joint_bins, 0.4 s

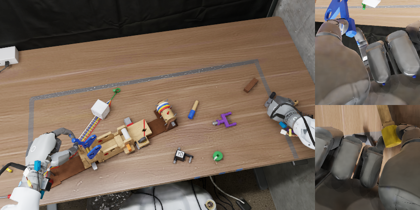R joints -80 -66 7 -97 -87 19 7, 486 -527 30, 31 -67 -68, -92 -39 -3, 21, tips -60 -148 231, -57 -177 232, -30 -145 134, -9 -147 131, 10 -154 122. L joints 91 30 -28 -130 19 -5 -25, 441 279 218, 29 -58 -76, 93 37 8, 12, tips -57 157 220, -57 179 222, -30 153 127, -9 155 123, 10 161 115. Camera 47 80 1131, 46 -9 -88, -19 -98 0

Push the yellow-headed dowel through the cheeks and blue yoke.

104 129 154 94 138 130 154 0 128 128 128 128 128 128 128 128 128 128 128 128 128 128 128 109 131 152 124 140 150 129 0 128 128 128 128 128 128 128 128 128 128 128 128 128 128 128
